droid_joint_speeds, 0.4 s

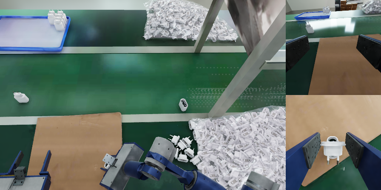R joints -54 110 35 -72 19 75 2, 367 160 77, 27 46 -85, 86 -50 0, 43. L joints -44 -88 107 -145 32 34 -20, 389 408 139, 93 2 -37, 1 -100 -4, 86. Camera 200 57 842, 52 -4 -85, -4 -100 3

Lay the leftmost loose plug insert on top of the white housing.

[0.00, 0.03, 0.00, 0.08, -0.01, -0.06, -0.02, 0.54, 0.00, 0.00, 0.00, 0.00, 0.00, 0.00, 0.00, 0.00]
